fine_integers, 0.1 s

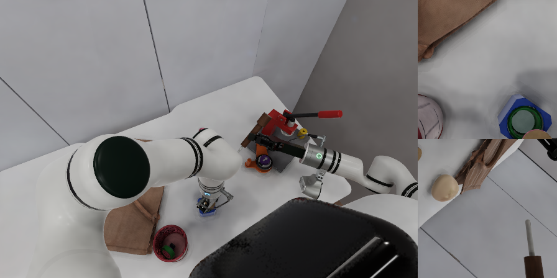R 346 -198 218, 76 65 -2, -44 52 73, 17. L 269 -27 88, 0 0 -100, 38 -92 0, 31. Camera 103 65 776, 45 -23 -86, -46 -89 0
34577,-19753,21777,924,17173,11723,1674,26877,-2702,8803,30818,6086,-7,3067

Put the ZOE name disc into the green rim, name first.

34568,-19736,21765,915,17176,11725,24,27262,-2244,7532,30845,6136,-90,2454
